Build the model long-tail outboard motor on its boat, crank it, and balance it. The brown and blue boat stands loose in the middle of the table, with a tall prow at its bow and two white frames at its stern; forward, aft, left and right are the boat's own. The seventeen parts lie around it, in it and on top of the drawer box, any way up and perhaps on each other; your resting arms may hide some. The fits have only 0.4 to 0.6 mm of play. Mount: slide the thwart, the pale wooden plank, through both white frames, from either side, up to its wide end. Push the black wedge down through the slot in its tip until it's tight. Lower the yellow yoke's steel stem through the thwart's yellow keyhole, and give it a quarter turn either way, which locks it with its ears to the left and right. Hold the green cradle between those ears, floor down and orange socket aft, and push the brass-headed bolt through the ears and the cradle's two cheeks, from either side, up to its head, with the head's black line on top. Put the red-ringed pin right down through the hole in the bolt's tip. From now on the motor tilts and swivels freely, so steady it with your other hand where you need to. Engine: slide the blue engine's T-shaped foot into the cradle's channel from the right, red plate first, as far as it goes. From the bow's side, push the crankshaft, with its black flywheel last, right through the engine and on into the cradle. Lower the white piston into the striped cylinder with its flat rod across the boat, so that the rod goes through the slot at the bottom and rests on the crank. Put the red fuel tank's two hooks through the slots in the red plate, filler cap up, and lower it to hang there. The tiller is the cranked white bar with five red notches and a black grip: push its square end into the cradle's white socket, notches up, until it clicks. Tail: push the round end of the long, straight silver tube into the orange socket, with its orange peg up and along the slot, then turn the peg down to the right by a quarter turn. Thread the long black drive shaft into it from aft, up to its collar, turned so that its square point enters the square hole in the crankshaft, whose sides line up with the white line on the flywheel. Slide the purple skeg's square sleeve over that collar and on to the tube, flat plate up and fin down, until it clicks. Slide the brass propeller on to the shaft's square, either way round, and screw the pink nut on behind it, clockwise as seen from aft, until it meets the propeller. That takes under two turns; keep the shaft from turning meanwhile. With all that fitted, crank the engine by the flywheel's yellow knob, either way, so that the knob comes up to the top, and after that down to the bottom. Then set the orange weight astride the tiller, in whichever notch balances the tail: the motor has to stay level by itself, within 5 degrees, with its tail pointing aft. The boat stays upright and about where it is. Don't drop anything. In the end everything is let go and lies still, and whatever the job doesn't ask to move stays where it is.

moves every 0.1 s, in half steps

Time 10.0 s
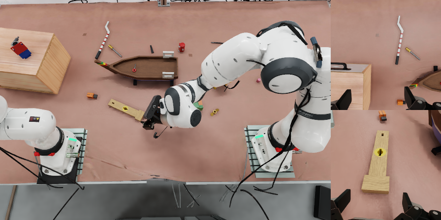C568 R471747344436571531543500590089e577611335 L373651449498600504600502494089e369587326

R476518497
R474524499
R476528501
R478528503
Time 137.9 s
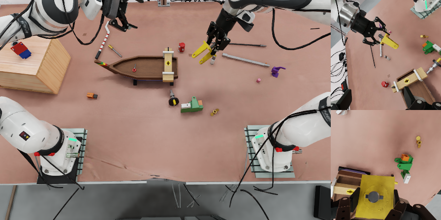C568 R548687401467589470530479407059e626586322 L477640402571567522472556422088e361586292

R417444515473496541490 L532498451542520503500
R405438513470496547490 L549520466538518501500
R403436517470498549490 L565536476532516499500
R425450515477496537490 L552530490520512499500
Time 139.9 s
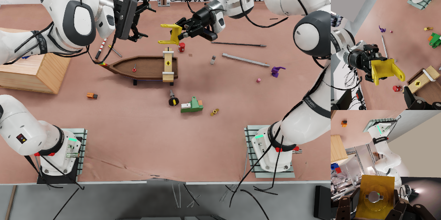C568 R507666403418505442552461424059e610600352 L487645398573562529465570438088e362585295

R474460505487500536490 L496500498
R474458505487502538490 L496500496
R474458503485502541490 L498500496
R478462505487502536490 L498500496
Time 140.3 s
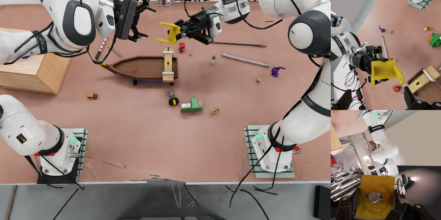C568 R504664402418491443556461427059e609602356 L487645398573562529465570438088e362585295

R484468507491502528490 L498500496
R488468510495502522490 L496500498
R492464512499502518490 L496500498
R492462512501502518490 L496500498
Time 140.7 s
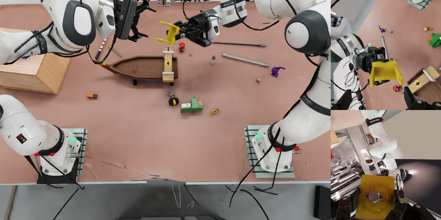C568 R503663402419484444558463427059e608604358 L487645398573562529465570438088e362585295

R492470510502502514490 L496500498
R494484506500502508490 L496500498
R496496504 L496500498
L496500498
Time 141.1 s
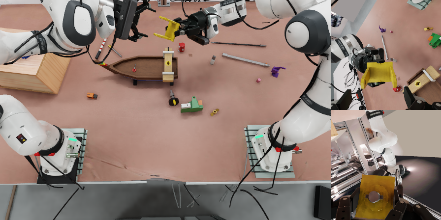C568 R503660403419481444559466427059e608604358 L487645398573562529465570438088e362585295

R500504500 L496500498
L496500498
L496500498
L496500498
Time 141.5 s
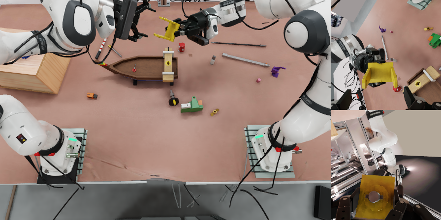C568 R503661403419480444559465427059e608605358 L487645398573562529465570438088e362585295

L496500498
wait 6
L508506502
L516512507498500502500
L522518509
L528522511
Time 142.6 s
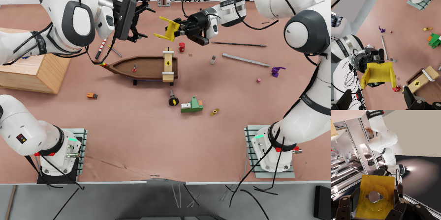C568 R503660403419480444559466427059e608605358 L486645397573562529465570438088e362586295

L533526515
L537528517
L543526520
L545522520
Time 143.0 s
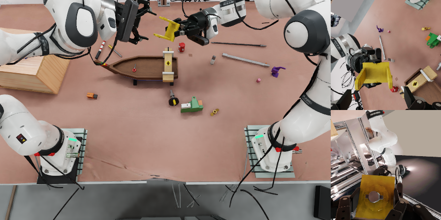C568 R503660403419480444559466427059e608605358 L487649397572563528464569437088e363585296

L543514522
L545512522
L545512522
L543510522
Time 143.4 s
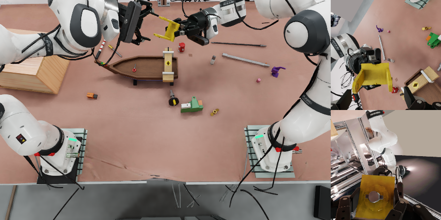C568 R503660403419480444559466427059e608605358 L489650398572563527463569437088e365585298

L543512522
L543512522
L539510519
L537506519
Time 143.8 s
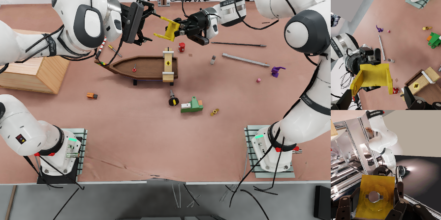C568 R503660403419481444559466427059e608605358 L491651398572563527463569437088e366585299

L533504517
L531502517
L531502515
L529502515
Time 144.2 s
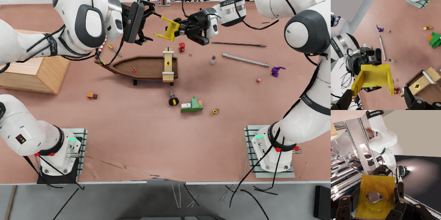C568 R503660403419481444559465427059e608605358 L492651399572563528464569437088e367585300

L527504515
L522506513
L512504508
L504500504
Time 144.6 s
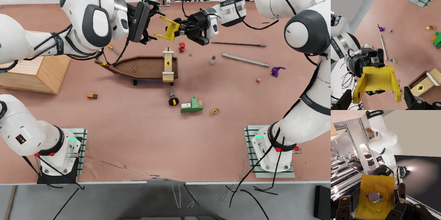C568 R503660403419480444559465427059e608605358 L495652401572563528464569437088e370585303

L496496498
L494496496
L492496494
L492496494
L492496494
L492496494
L492496494
L492498494
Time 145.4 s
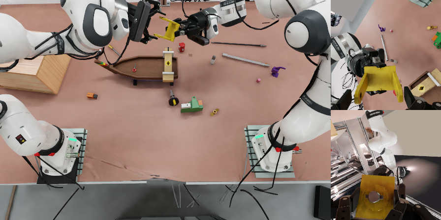C568 R503660402419480444559465427059e608604358 L496652401572563529464569438088e371585303

L492500494
L492504494
L494506496
L494506496
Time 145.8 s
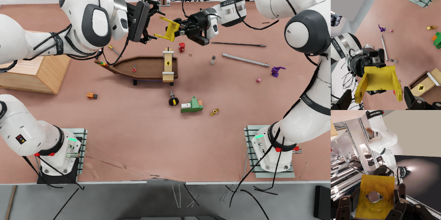C568 R503660403419481444559465427059e608604358 L495652401572563529464570438088e370585303

L498504498
hold
hold
hold
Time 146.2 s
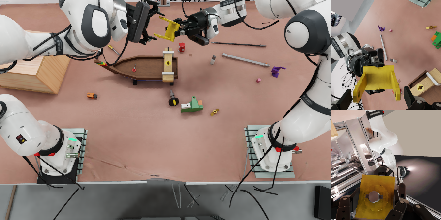C568 R503660403419481444559465427059e608604358 L495652401572563529464569438088e370585302

L500498500500500500460
L500498500500500500460
L500498500500500500460
L502500500500500500460
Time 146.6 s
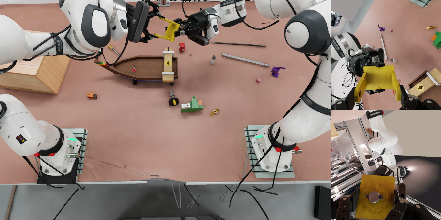C568 R503660403419481444559465427059e608604358 L495652401572563529464570438073e370585302

L502500500500500500460
L502500500500500500460
hold
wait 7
R500500500500500500514
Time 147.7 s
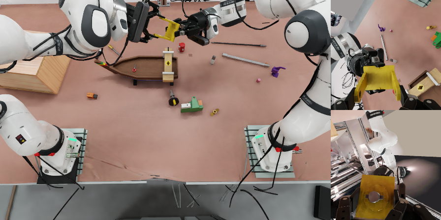C568 R503660403419481444559465427059e608604358 L495652401572563529464570438073e370585302

R500500500500500500514
R500500500500500500514
R500500500500500500510
L498500504
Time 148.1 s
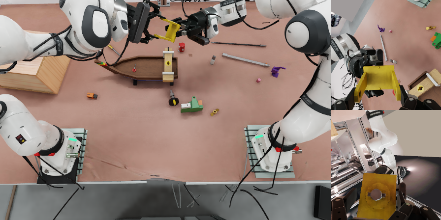C568 R503660403419481444559465427073e608604358 L495652400572563528464570438073e370585302

L496500506
R500504500 L496500506
R500504500 L496500506
R500504500 L498500504
R500504500
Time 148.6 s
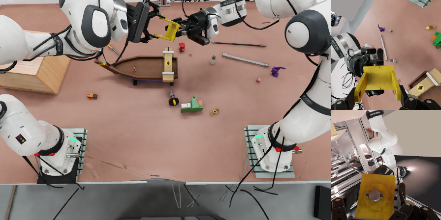C568 R503660402419481444559465427073e608604358 L495652400572563529464570438073e370585302

hold
R506504506
R512504510
R517506515
R523506517
R533506521
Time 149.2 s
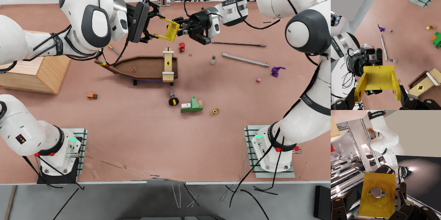C568 R504661404418481446557465426073e609604358 L495652400572563529464570438073e370585302

R541504523
R537504517500494502500
R543488520500492502500
R549472524500492502500
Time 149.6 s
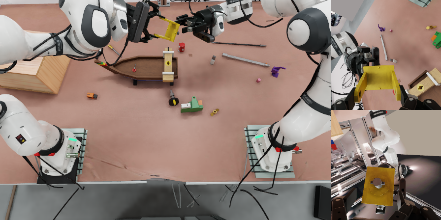C568 R509660408417481447556465425073e611604359 L495652401572563529464570438073e370585302

R537476519500492500500
R526482513502492498500
R514490502502492498500
R506494494502492498500
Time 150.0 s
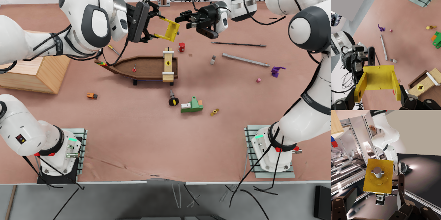C568 R513657411417480447556466425073e612604360 L495652401572563529464570438073e370585302

R506496492500492498500
R506496492500492498500
R504496496500492498500
hold
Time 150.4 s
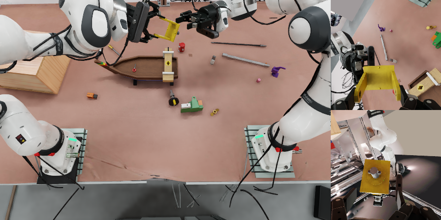C568 R514657410419481445558465426073e612604360 L495652401572563529464570438073e370585302

hold
R502502504
R502506504
R500506502
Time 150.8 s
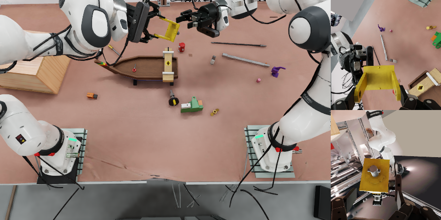C568 R514656410419481444559465427073e612604360 L495652400572563529464570438073e370585302

R498506502
R498504502
hold
hold
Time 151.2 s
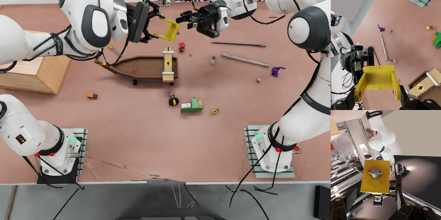C568 R514657410420481444559465427073e612605360 L495652400572563529464570438073e370585302

hold
hold
hold
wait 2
R528496497514498496516 L512494496500512508490
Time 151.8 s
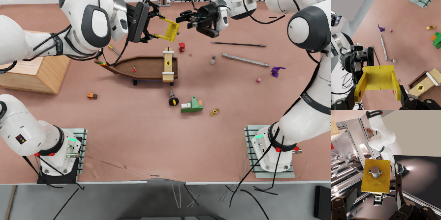C568 R514657410420481444559465427073e612605361 L495652400572563529464570438073e370585302

R558494494526496495516 L526490491502526514490
R564492494528496495516 L528488491501528516490
R578484495534494493500 L532492501503530520490
R586482489538494489500 L536502509503534524490
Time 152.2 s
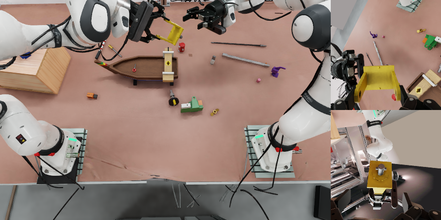C568 R523658411422491438561473426089e615603359 L498651396571568519451567444073e371585304

R573484487534494491500 L532510513503530522490
R577484487538494491500 L533522519503532524490
R583488485544490492500 L535534521505536528490
R563492486534492493500 L527530521505530524490
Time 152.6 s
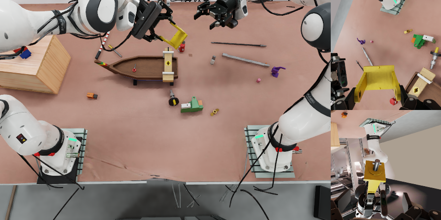C568 R535657410425507434564484425089e619600355 L503653395565575509436561453073e375585309

R566490488536492493500 L527540529507530528490
R572494489542490493500 L525552531507534532490
R582498489548486492500 L521568537507538538490
R588496493552484492500 L521576543509540542490
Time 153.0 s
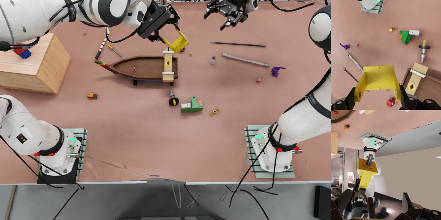C568 R546658409430524432569496427089e622597351 L505661397554584501421551466073e383587316

R586494495552484492500 L514586553508540544490
R584496497552482492500 L512592556508538544490
R578500499552482492500 L504594558508534546490
R572504503552482492500 L498594560508532548490
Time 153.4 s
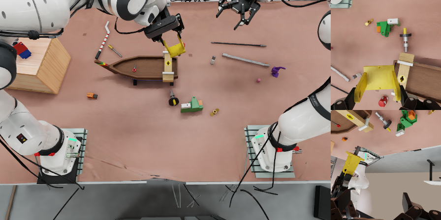C568 R560658409439544434576509436089e624594346 L506675402533594497407532483073e393591327

R548502502540488495500 L498566546507524534490
R546502504538486495500 L492562548507522536490
R552506504542482495500 L480564551509522540490
R540506503534486497500 L478546543507518534490
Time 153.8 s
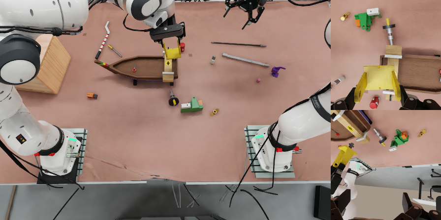C568 R567659410446556437581516444089e625592342 L505684406518598497402517493073e400597334

R542504503536484495500 L481554541507514530490
R548504506540482493500 L479566539509514528490
R554506506546478492500 L479574533507510522490
R552504506550474492500 L483576527505508516490
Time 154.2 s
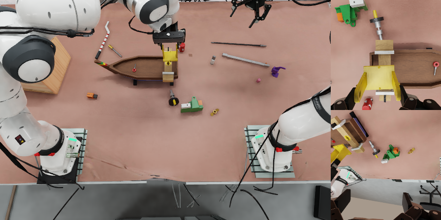C568 R575661412455569443587521455089e626590339 L503694409505600499400505499073e406601337

R548504502550472492500 L487552524504504510490
R546506500550470490500 L489528526504504506490
R544508496548468490500 L489508524504504506490
R542510495546468490500 L489498522506504504490
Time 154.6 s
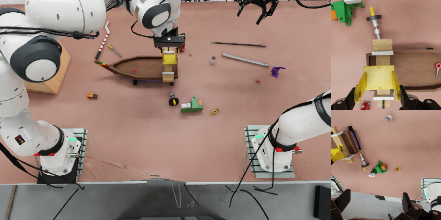C568 R584662416469585457595522477089e628588331 L503700409503600498400503500073e408603339

R540508493546468490500 L489496522506504504490
R538508493544466488500 L489498520506504504490
R536506493544464488500 L489498518
R532506491542466487500 L494500512
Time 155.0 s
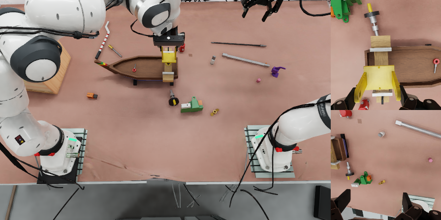C568 R591662419483594472599517497089e630586323 L502700411502600500400502501073e408603339

R520504487532474491500 L496502506
R519504485528476491500
R516504487526476491500
R518506489526474491500
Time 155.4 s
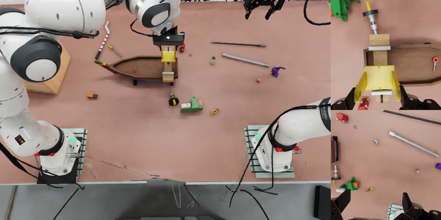C568 R595662419492598483599510510089e631585316 L502700412501600501400501502073e408603339

R510506486520480495500
R511504484522480495500
R514504487524478493500
R516504487526474491500
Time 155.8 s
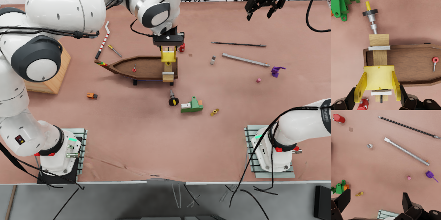C568 R597663420499600492598503519089e632585312 L502700412501600501400501501073e408604339

R511502482520480495500
R505502480514486498500
R501502480508490502500
R501504484506492502500
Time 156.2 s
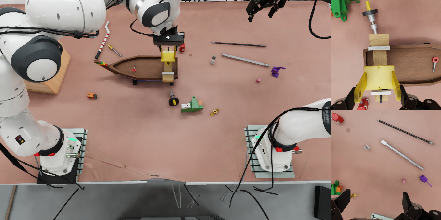C568 R598662420502600497597499524089e633585308 L502700412501600501400501501073e408604339

R498504488506494502500
R498504488506494502500
R498502488504496502500
R500500488
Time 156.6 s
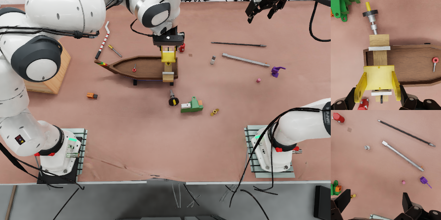C568 R597663418501600499597499526089e634585306 L502700412501600500400501502073e408604340

R502498494
hold
hold
R500502504
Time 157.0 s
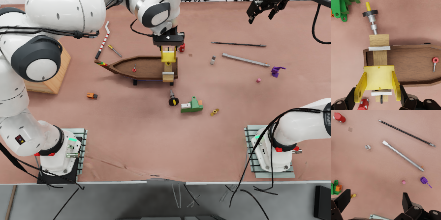C568 R598663418500600499596500526089e635585305 L502700412501600500400501502073e408604340

R498502504
R498502504
R498502504
R498502504
R498502504
R498502504
R498502504
R498502504 L496502500498500496490
R498500504 L492504500498500494490
R498500504 L490506500498500488490
R498498504 L490508496499498484490
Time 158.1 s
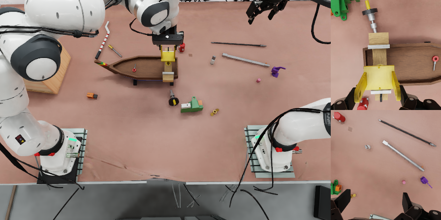C568 R598663418501600499596500526089e635585305 L501700413502600501400502502073e408604340

R498496504 L488510490499498482490
R498496502 L485508483499498482490
R500496502 L481500479499500482490
L479496477499500484490
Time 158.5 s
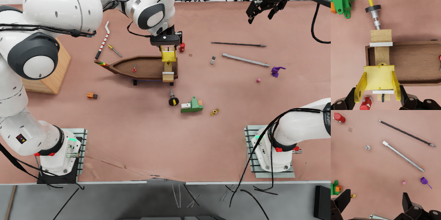C568 R598663418501600499596500526089e635585305 L501703414509600501400509502073e406603340

L481496477498498488490
L483496477498498492490
L485498477498498494490
L487498480498498494490
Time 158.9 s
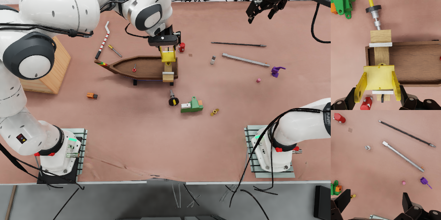C568 R598663418501600499596500526089e634585305 L501703414511599501401511502073e404601340

L487498480498498494490
L487498480498498494490
L485498481
L485500485
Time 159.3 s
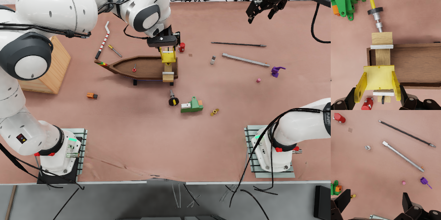C568 R598663418501600499596500526089e634585305 L501703413514599500401514501073e403600338

L488502490
L494504496
L500504500
L504504504
